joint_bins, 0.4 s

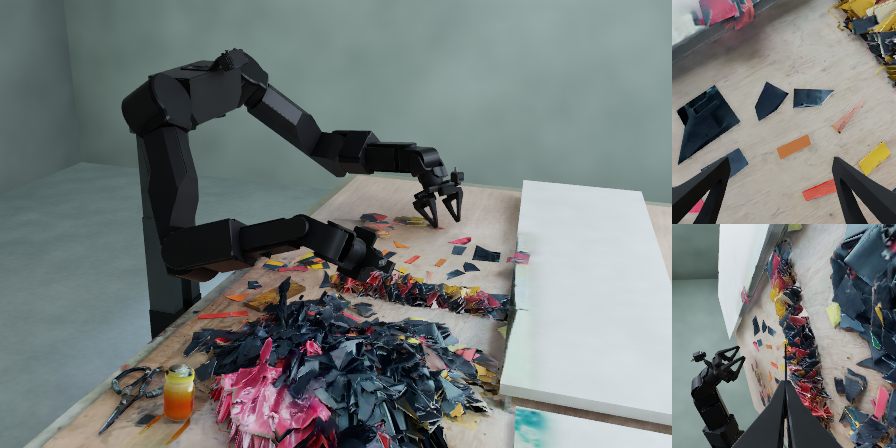R joints -34 30 12 -78 -93 -33 68, 553 -245 158, 44 74 -52, -26 -45 -86, 1. L joints 45 -27 -36 70 46 -11 -66, 593 195 112, 45 -30 -84, -53 -85 3, 79. Camera 980 -1734 812, -32 88 -34, 94 34 0

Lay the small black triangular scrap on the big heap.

125 139 124 139 129 128 129 0 125 130 131 123 119 149 132 203
